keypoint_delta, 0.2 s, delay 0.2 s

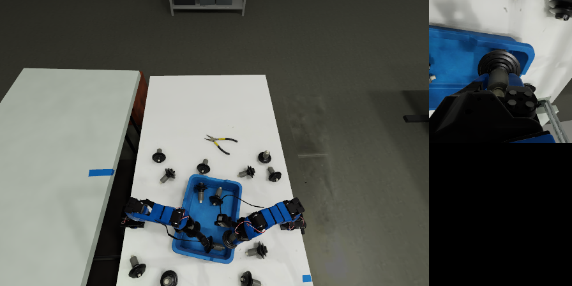R 88 812 84, -39 91 -16, 5 -15 -99, 26. L -76 854 132, 15 99 -1, -77 11 -63, 25. Camera 954, 2 86 50, 100 -2 0

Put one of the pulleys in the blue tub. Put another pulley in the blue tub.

R484553518481488491480496524 L488530470512498504483504487
